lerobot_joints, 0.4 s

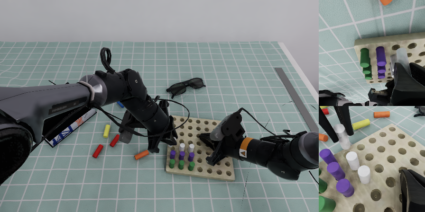R joints 16 109 -28 -37 -46 10, 331 -114 25, 58 60 -55, 71 -70 -1, 0. L joints -36 113 -78 -36 50 -88, 306 -14 64, -8 -50 -86, 98 -21 4, 12. Camera 25 32 554, 63 -2 -78, -2 -100 2
{"right_j1.pos": 15.6, "right_j2.pos": 108.6, "right_j3.pos": -27.9, "right_j4.pos": -36.6, "right_j5.pos": -46.4, "right_j6.pos": 9.9, "right_grip.pos": 0, "left_j1.pos": -36.0, "left_j2.pos": 113.5, "left_j3.pos": -78.1, "left_j4.pos": -36.1, "left_j5.pos": 50.4, "left_j6.pos": -88.0, "left_grip.pos": 12}

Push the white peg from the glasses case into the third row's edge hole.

{"right_j1.pos": 15.8, "right_j2.pos": 108.4, "right_j3.pos": -28.3, "right_j4.pos": -37.4, "right_j5.pos": -44.5, "right_j6.pos": 10.8, "right_grip.pos": 0, "left_j1.pos": -36.2, "left_j2.pos": 113.2, "left_j3.pos": -77.0, "left_j4.pos": -36.3, "left_j5.pos": 49.6, "left_j6.pos": -87.6, "left_grip.pos": 0}
